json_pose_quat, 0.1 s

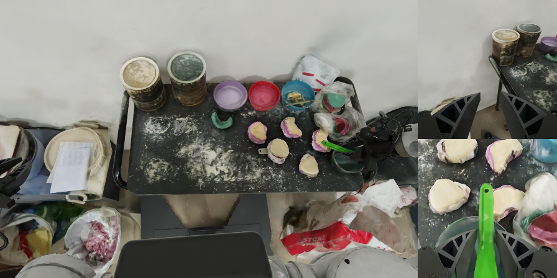R 298 -462 70, 19 38 -90, 89 -45 0, 25. L 258 405 257, 75 -33 -57, -40 -92 0, 35. Camera 98 -14 784, 35 -2 -94, -6 -100 0
{"right": {"position": [0.298, -0.462, 0.070], "rotation": [0.116, -0.831, -0.511, -0.185], "gripper": 0.025}, "left": {"position": [0.258, 0.405, 0.257], "rotation": [0.095, 0.868, -0.179, 0.454], "gripper": 0.035}}

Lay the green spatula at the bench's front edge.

{"right": {"position": [0.298, -0.462, 0.076], "rotation": [0.115, -0.831, -0.511, -0.185], "gripper": 0.000}, "left": {"rotation": [0.094, 0.867, -0.180, 0.454], "gripper": 0.034}}
